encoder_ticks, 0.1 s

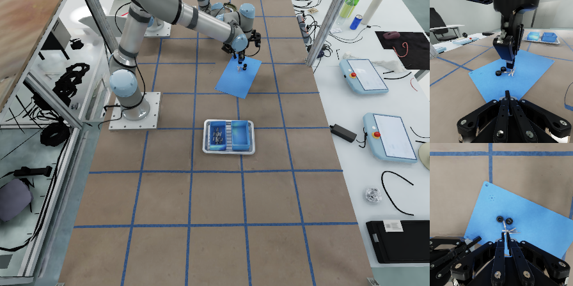R joints 108 -58 91 -123 -90 18, 579 -41 50, 0 0 -100, 1 -100 0, 9. L joints -90 -131 -125 19 41 50, 554 42 16, 36 -75 -56, -90 -43 0, 0. Camera 419 -1112 993, 0 48 -88, 100 -1 0
3281,1384,3083,647,1022,2250,9,1025,557,625,2260,2516,2614,0

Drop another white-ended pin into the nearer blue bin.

3277,1380,3096,638,1021,2169,13,1025,557,625,2260,2516,2614,0
